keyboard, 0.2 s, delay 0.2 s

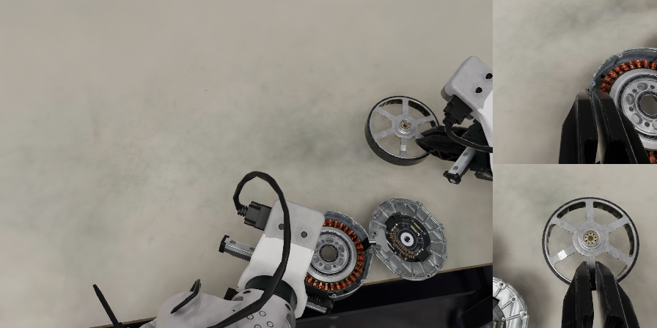R 207 620 325, -61 63 47, 62 2 78, 7. L 47 625 210, 24 62 75, 94 5 -34, 3. Camera 692, 0 90 43, 100 0 0

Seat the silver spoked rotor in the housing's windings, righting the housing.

R> x7 L> d4 f3 s3 k1 x3
